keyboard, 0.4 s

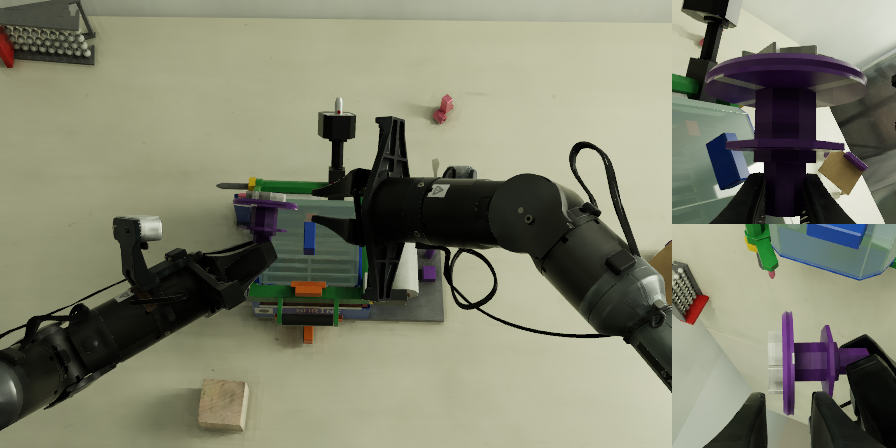R 16 601 294, -72 62 33, -7 40 -91, 21. L -57 662 269, 78 22 58, 50 -78 -38, 17. Camera 849, 3 91 42, 100 -4 0

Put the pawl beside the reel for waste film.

R> d2 f4 w10 k1 e1 L> a1 w3 i1 j1 x17
